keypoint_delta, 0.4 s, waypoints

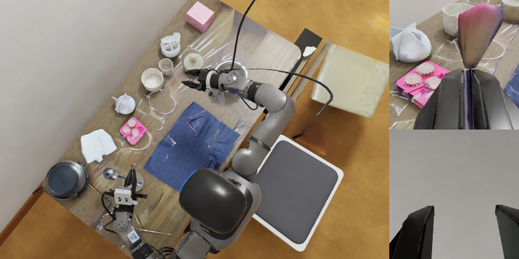R -28 974 431, -86 41 29, -33 -1 -94, 32. L -206 1035 118, 11 11 99, 99 0 -11, 4. Camera 1202, 0 97 25, 100 0 0

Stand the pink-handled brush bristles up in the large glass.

R499499499499501497502502506 L502500497488492503496492501
